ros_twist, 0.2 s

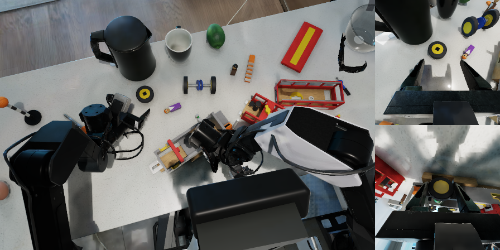R 294 -65 52, 28 0 -96, -36 93 -11, 59. L 466 162 60, 68 -52 -53, -59 -80 3, 80. Camera 169 52 816, 26 -5 -96, -18 -98 0

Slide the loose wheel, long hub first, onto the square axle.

right_twist: {linear: {x: 0.000, y: 0.000, z: 0.000}, angular: {x: 0.00, y: 0.00, z: 0.00}}
right_gripper: {position: 0.018}
left_twist: {linear: {x: 0.022, y: 0.018, z: -0.012}, angular: {x: 0.03, y: -0.14, z: -0.04}}
left_gripper: {position: 0.080}
